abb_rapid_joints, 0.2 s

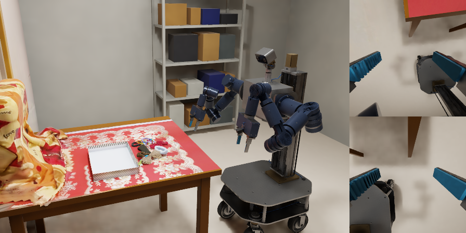R joints 121 -66 60 133 33 -127 -130, 391 -433 -82, 33 -1 -94, -3 -100 0, 92. L joints -157 -74 127 -110 -68 135 -60, 490 363 124, 15 -3 -99, -16 -99 1, 92. Torso joints 378. Base. Head 0 30. Camera 1404 1634 846, -36 -87 -34, -92 38 0
T_ROB_R: MoveAbsJ [121.2,-66.4,60.3,132.7,33.5,-127.0,-129.6], vmax, fine, tool0;
T_ROB_R: g_MoveTo 91.8;
T_ROB_L: MoveAbsJ [-156.9,-73.6,126.8,-110.4,-67.7,135.2,-60.3], vmax, fine, tool0;
T_ROB_L: g_MoveTo 92.0;
Set_torso [378.0];
Set_base [0.0,0.0,0.0];
Set_head [0.0,30.0];

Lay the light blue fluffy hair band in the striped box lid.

T_ROB_R: MoveAbsJ [120.0,-66.1,60.1,132.4,32.3,-125.7,-130.0], vmax, fine, tool0;
T_ROB_R: g_MoveTo 91.5;
T_ROB_L: MoveAbsJ [-164.7,-76.0,129.7,-100.9,-71.4,133.6,-58.0], vmax, fine, tool0;
T_ROB_L: g_MoveTo 90.9;
Set_torso [382.2];
